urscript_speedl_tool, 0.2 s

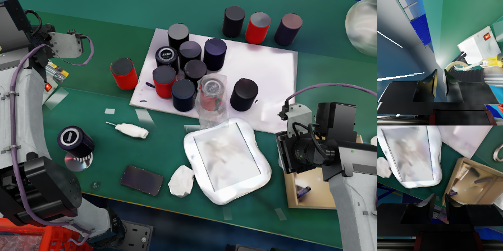R 260 633 171, -12 91 39, 96 0 28, 29. L -434 490 461, -40 52 76, -7 80 -59, 18. Camera 797, 0 92 39, 100 0 0

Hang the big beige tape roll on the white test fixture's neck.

speedl(in_tool([0.000, 0.000, 0.000, 0.00, 0.00, 0.00]), a=5) # right
rq_move(170) # right
speedl(in_tool([0.029, -0.015, -0.132, 0.34, 0.00, -0.26]), a=5) # left
rq_move(198) # left
